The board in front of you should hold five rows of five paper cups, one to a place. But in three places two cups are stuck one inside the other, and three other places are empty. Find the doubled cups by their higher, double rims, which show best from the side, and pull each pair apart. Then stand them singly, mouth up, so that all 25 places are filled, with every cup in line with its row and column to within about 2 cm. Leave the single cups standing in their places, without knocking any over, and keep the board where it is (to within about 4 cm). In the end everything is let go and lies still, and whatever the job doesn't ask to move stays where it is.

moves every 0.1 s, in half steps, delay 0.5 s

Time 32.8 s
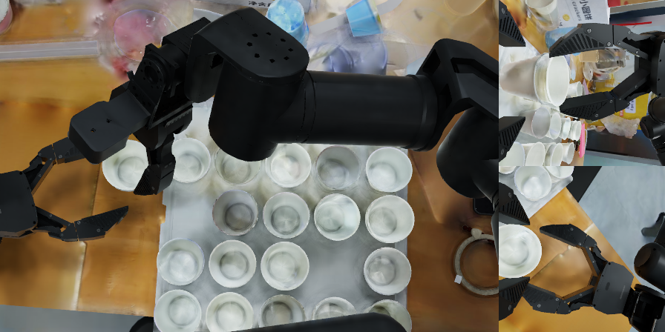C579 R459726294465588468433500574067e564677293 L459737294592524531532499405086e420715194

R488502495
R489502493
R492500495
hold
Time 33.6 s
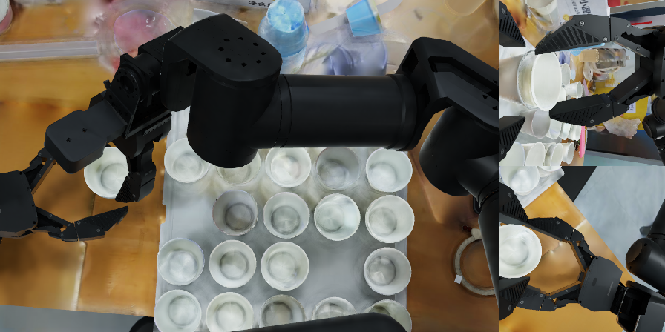C579 R454726291465588468433500574067e559676293 L459737294592524531532499405086e420715194

L488500501500500500494
L490500501500500500488
L496498502502500500488
L498498500502500500488
L498498500500500500488
L500498500500500500488
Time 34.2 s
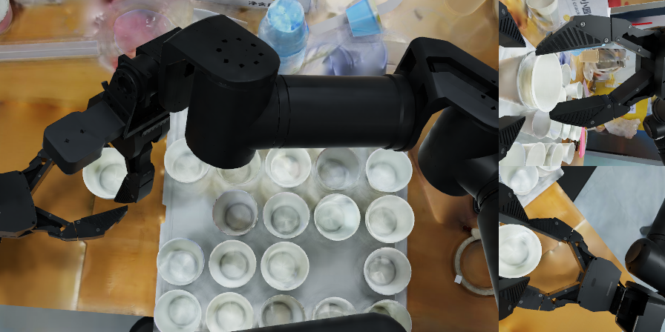C579 R454726291465588468432500574067e559676293 L459737294592524531532499405083e420715194

L500500500500500500488
R500490500 L500500500500500500488
R500480500 L500500500500500500491
R500454500 L500500500500500500493e486492497
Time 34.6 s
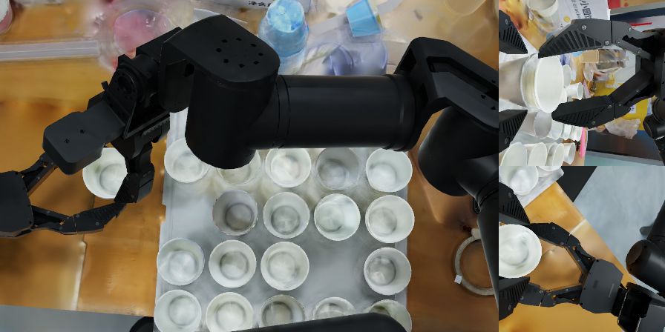C579 R454726291465588468432500574067e559676293 L458737294592524532533500405069e419715195

R498434500 L500500500500500500494e484490497
R505428510e502452518 L500504498500500502494
R516432522e513450517 L502500500500500500504
R534458547
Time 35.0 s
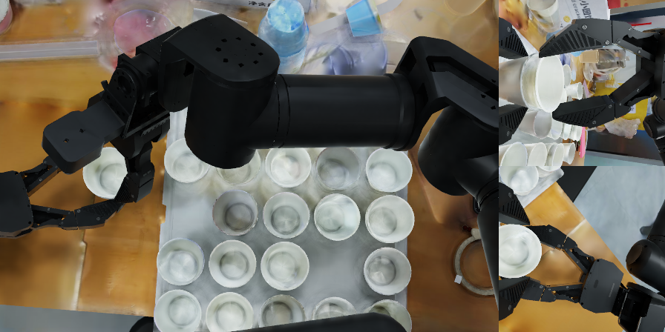C579 R454725291466588468433500574067e559675294 L458737294592524531532500405058e419715194

R543480556
R545494554
R544504552
R546516552
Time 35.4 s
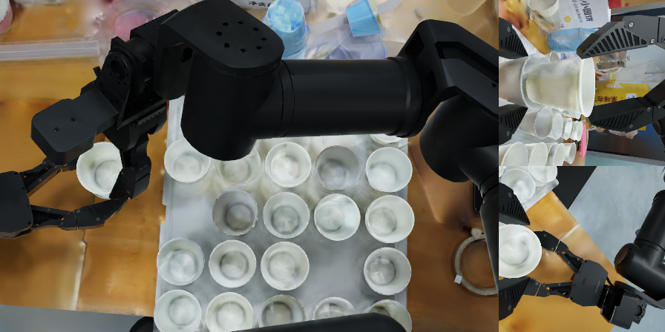C579 R455714292466588467432501574067e559669296 L458737294592524531532500405058e418714194

R549524557
R535518539
R529530533 Le490494499
R531544533 Le488492499
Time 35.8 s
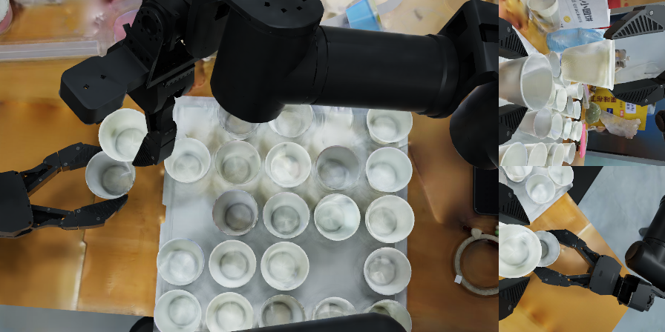C579 R463710301466588468432500573067e566665298 L458737294592524531532500405058e418714194

R540556542e526510496 L500504498
R528538529e516502497
R520544518
R513560513
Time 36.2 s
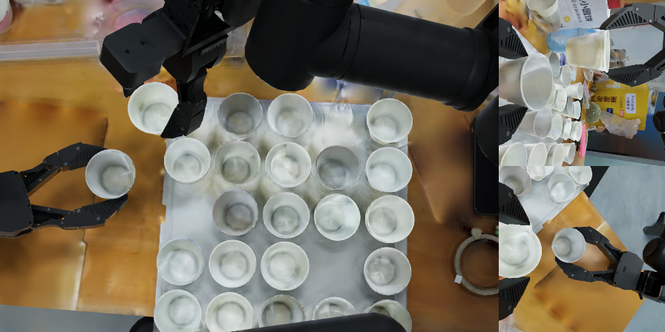C579 R470713310465588468432499574067e573666298 L458737294592524532533500405058e417713194

R519576514
R513552507
R508546503
R504548502
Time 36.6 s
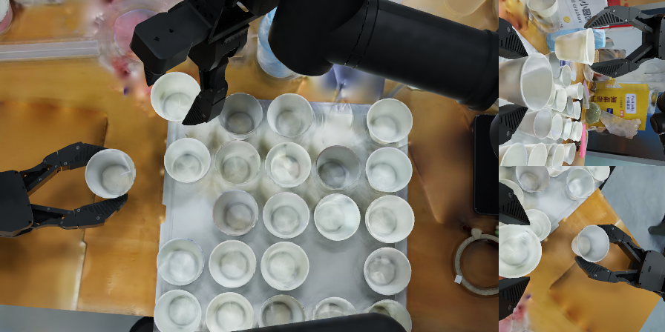C579 R476722317465588468432500574067e577668297 L458737294592524531532500405058e416713194

R504550498
R502540498
R500530498
R500524498
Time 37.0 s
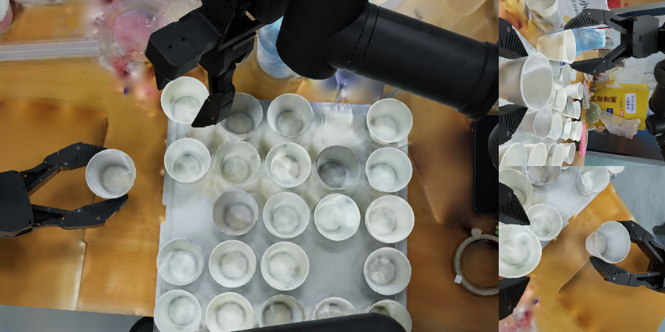C579 R478733319465588468432500574067e577672295 L458737294592524531532500405058e416713194

R500518498
R502516498
R502516498
R500516500
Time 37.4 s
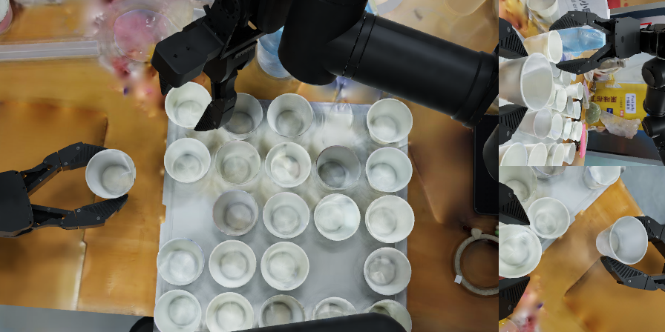C579 R478741319465588468433500574067e577675294 L458737294592524531532500405058e416713194

R500516500
R500516498
R500510498
R500504498
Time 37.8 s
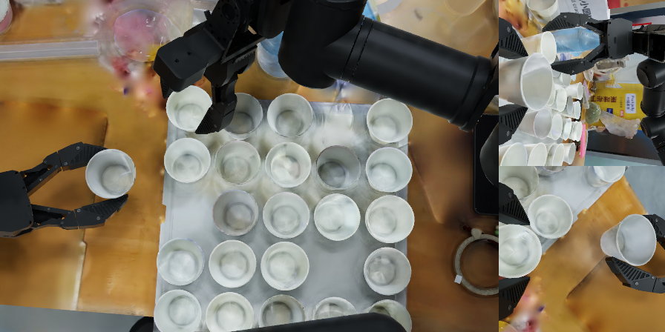C579 R478745319465588468433500574067e576677294 L458737294592524531532500405058e416713194

hold
hold
R500502500500500498514
R500500500500500498514
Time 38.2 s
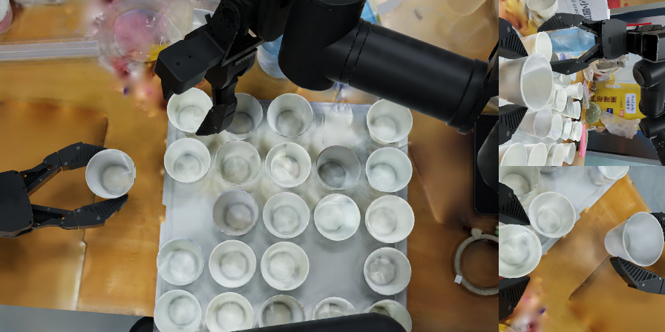C579 R478747319465588468433500574067e576678293 L458737294592524531532500405058e416713194

R502484500500500500512
R502468500500500500505
R496432500
R492406497
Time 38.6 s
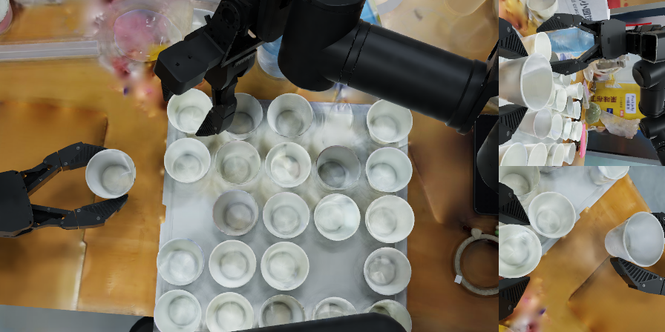C579 R478748319465588468433500574068e575678293 L458737294592524531532500405058e416713194

R474396480
R459402460
R450432447
R450460447
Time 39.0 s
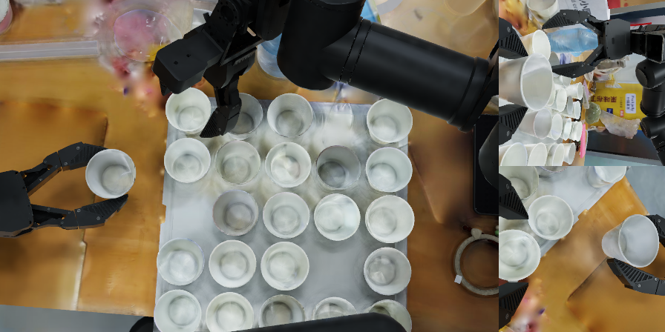C579 R478744318466588468433501574080e576676294 L458737294592524531532500405058e416713194

R453476446
R465482463
R465488461
R458494454
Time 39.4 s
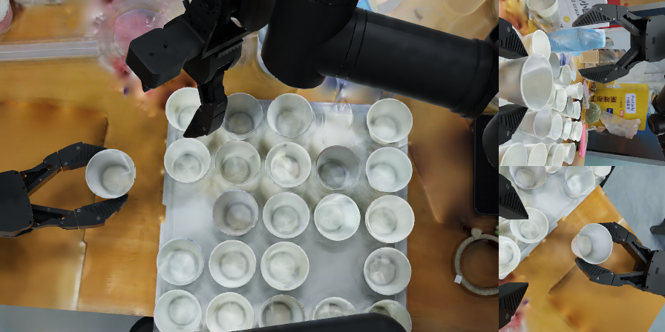C579 R473726313466589468433501574080e574670296 L458737294592524531532500405058e416713194

R451494443
R467498459
R479512470
R484524476
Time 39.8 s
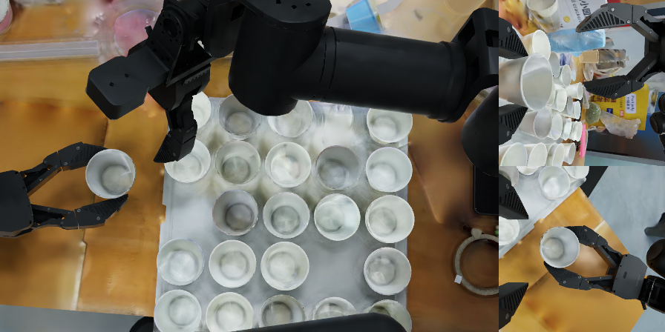C579 R465721304466589469433501574080e568669297 L458737294592524531532500405058e416713194

R486528479
R487522483
R491514489
R497514494
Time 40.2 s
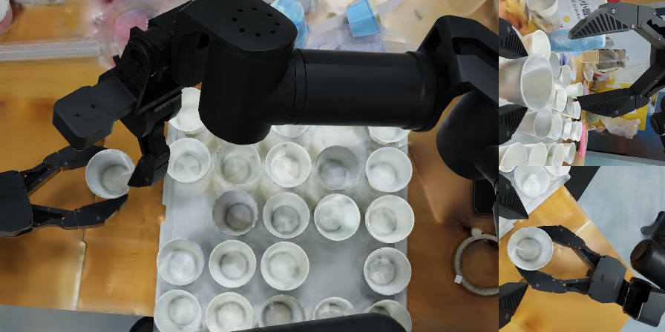C579 R457721296465588469433500574080e562670296 L458737294592524531532500405058e416713194

R500516500
R500516500
R500514500
R500514498
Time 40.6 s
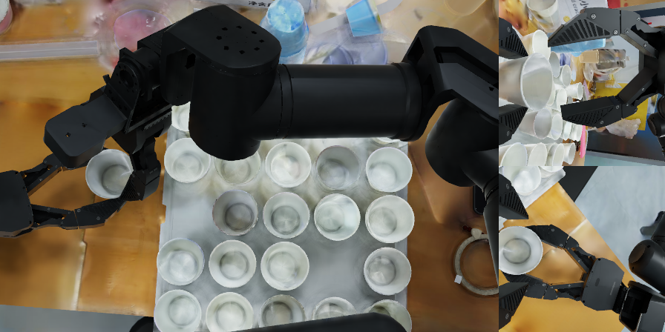C579 R454725292466588468432500574080e560672295 L458737294592524531532500405058e416713194

R500516498
R502510500
R502504500e502490504
Re502490504
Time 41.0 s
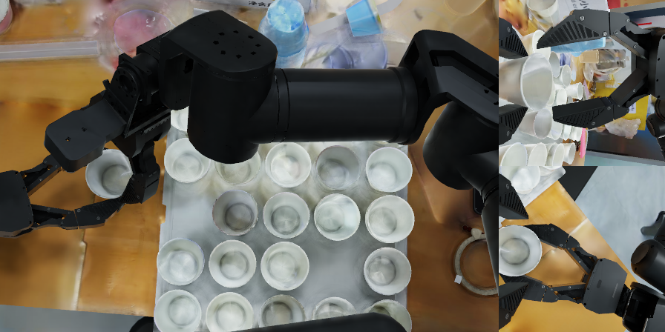C579 R454728292466588468433500574080e560673294 L458737294592524531532500405058e416713194

R502500504
R502502504
hold
hold
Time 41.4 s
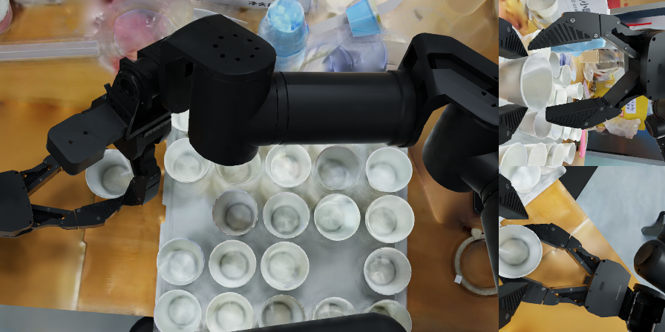C579 R454730291466588468432500574080e560674294 L458737294592524531532500405058e416713194

hold
R500500500500500500494
R500500500500500500494
R500500500500500500488
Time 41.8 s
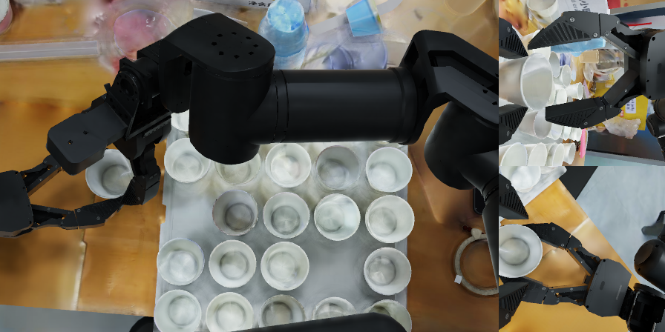C579 R454730292466588468433500574080e560673295 L458737294592524531532500405058e416713194

R500500500500500500488
R500500500500500500488
R500500500500500500492
R500500500500500500494
R500500500500500500494
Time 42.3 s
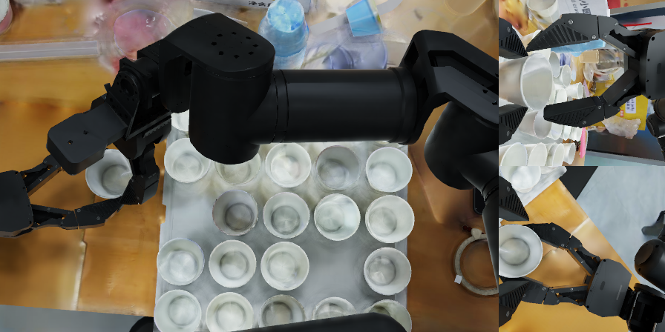C579 R454730292466588468433500574075e560673295 L458737294592524531532500405058e416713194

R500500500500500500494 L500500500500500500528
R500500500500500500504 L500500500500500500528
R510496503 L500500500500500500522
R520494506 L500500500500500500509
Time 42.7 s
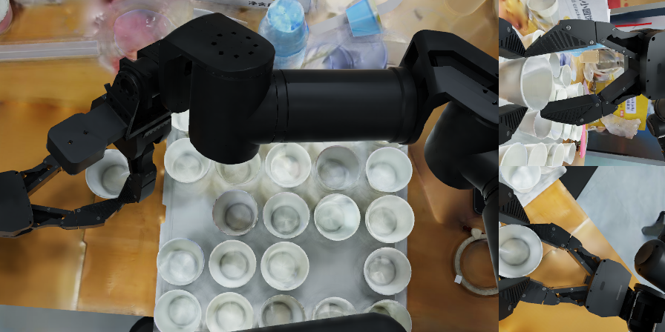C579 R454730292466588468433500574067e560673295 L458737294592524531532500405058e416713194

R541488508
R557482509
R565482494
R563486471
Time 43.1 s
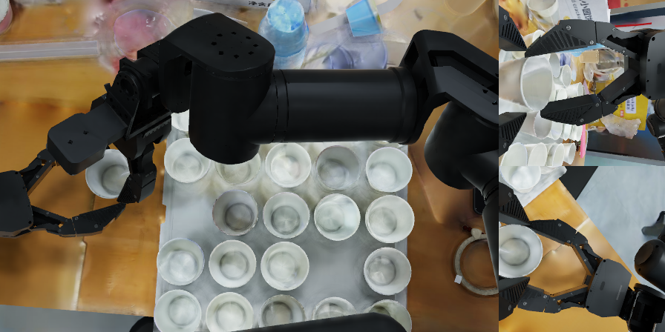C579 R454730292466588468433500574067e561673295 L458737294592524531532500405080e416713194

R549490468
R539502463
R536512455
R526540460
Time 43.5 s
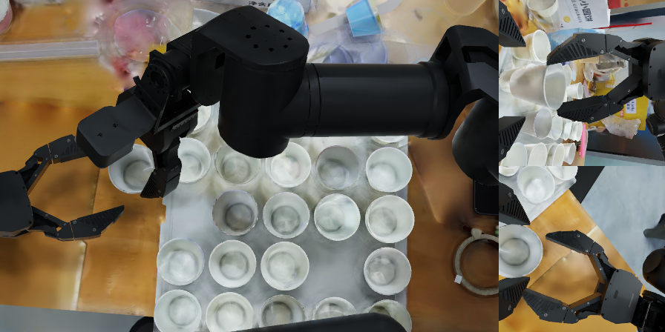C579 R463728293466589468433501574067e569672296 L458737294592524531532500405085e416713194

R516560475
R512554483
R507546491
R500542498
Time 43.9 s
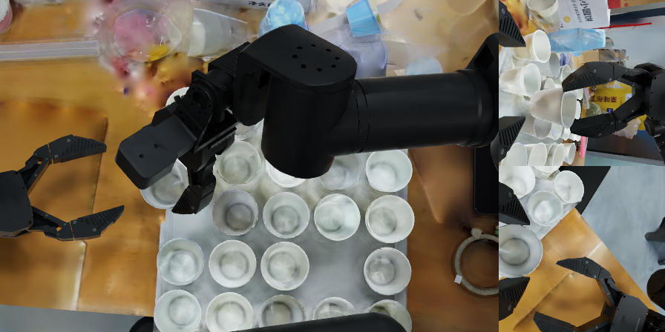C579 R473727287466589469433500574067e579674295 L458737294592524531532500405085e416713194

R502542498
R502532498
R502526498
R500520500
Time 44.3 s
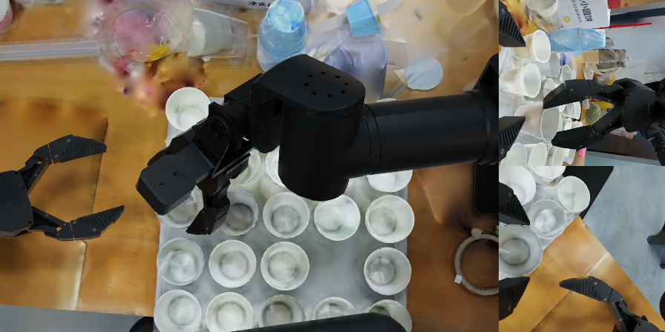C579 R476737282466588468433500574067e583678292 L458737294592524531532500405085e416713194

R500516500
R500514500
R500514498
R500516498
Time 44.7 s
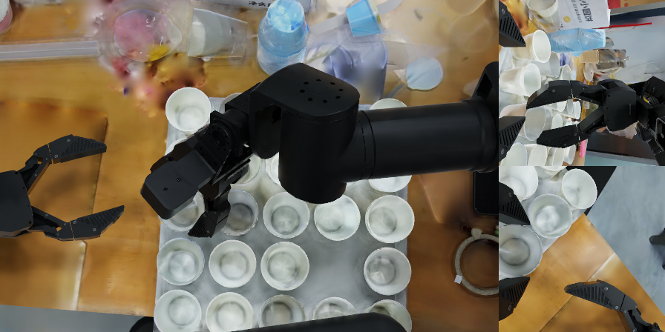C579 R477744282466588468432500574067e583681291 L458737294592524531532500405085e416713194

R500516500
R500510500
hold
hold
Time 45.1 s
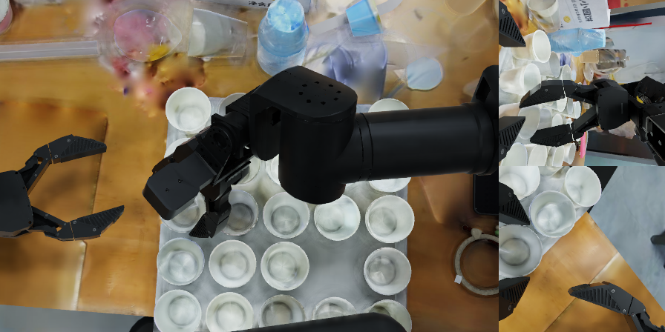C579 R477747282466588468433500574067e583682290 L458737294592524531532500405085e416713194

hold
hold
R498500500500500500515
R498500500500500500515
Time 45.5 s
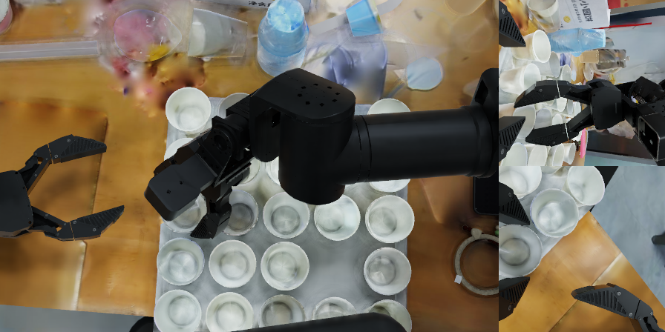C579 R477749282466588468433501574067e583683289 L458737294592524531532500405085e416713194

R500486500500500500512
R500474500500500500505
R502452498 L511498491
R506438497 L520498482
R525446488 L537498467
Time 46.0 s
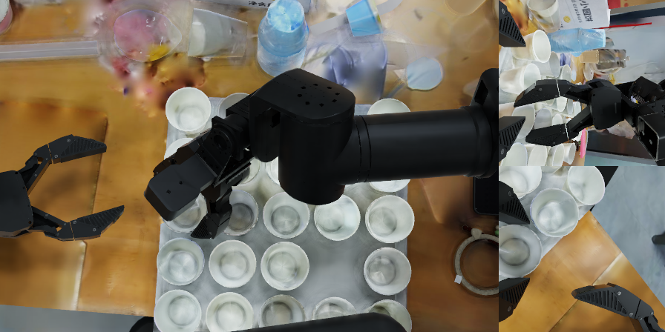C579 R477749282466588468433501574072e583683289 L458737294592524531532500405085e416713194

R542462480 L550498458
R540478479 L543498464
R544488476 L542498462
R555496469 L550496458
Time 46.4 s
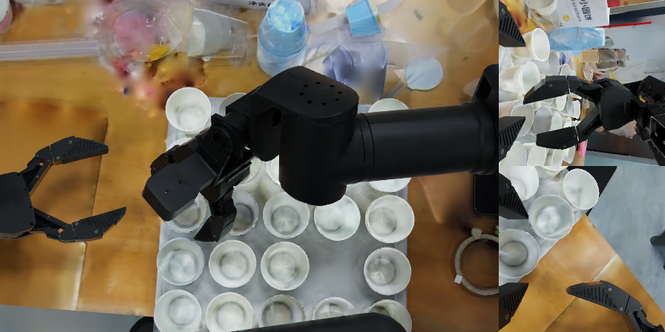C579 R477744281466588468433501574081e584681290 L459737293592524531532500405085e416712192

R561498465 L556498453
R561498465 L556496453
R563498465e563502465 L557496451
R561498465e561502463 L554496453
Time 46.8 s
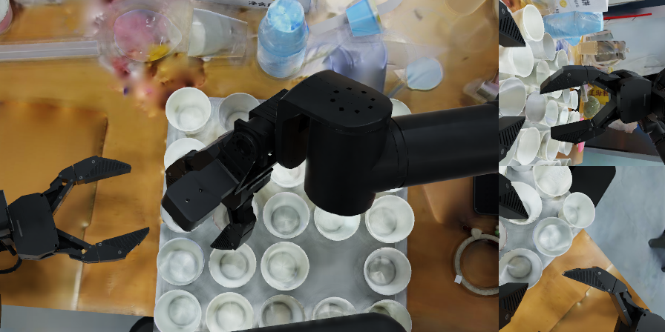C579 R484737278466589468432500574081e591679290 L468736286592524532532500405085e419712184

R536500477 L535498471
R530502483 L528498476
R532502483 L530498475
R534502483 L533496473
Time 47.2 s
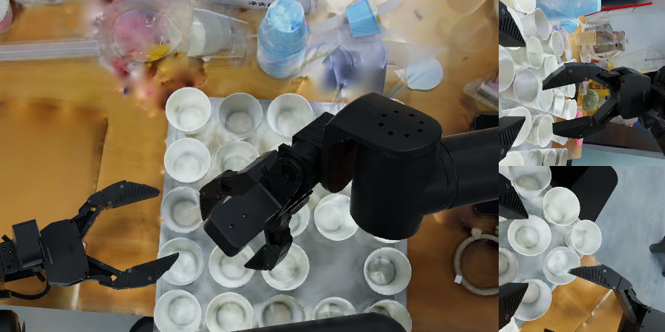C579 R496737271466589468432500574081e602678285 L478736277592524532533500406085e423710175

R527500486 L526496478
R521500488 L520498484
R517500491 L515498487
R513504493 L513498491
